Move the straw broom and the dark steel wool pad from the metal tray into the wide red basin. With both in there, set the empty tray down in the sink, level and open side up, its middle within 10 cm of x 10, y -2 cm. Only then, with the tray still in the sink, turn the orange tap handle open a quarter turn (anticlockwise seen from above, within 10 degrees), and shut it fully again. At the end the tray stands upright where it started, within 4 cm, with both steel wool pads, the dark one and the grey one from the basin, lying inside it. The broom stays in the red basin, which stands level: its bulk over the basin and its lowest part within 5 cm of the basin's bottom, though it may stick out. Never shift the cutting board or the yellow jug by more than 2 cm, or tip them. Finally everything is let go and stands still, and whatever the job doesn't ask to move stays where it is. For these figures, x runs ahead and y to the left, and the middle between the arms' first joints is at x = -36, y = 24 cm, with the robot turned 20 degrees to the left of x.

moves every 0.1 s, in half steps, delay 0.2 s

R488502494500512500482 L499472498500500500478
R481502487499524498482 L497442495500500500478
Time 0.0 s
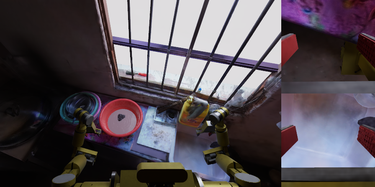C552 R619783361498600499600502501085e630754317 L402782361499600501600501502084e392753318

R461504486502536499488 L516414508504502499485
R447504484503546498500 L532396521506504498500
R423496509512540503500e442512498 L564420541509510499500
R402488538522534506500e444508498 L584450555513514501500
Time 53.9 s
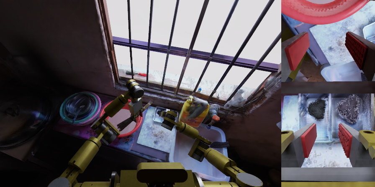C552 R547776401504589545597508475034e599739331 L492748380510599491565500576056e435694341

hold
hold
hold
hold
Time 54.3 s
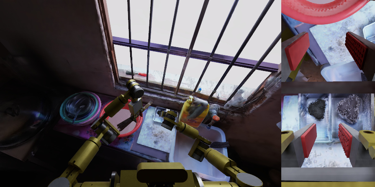C552 R547776401504589545597508475034e599738331 L492748380510599491565500576056e435694341

done
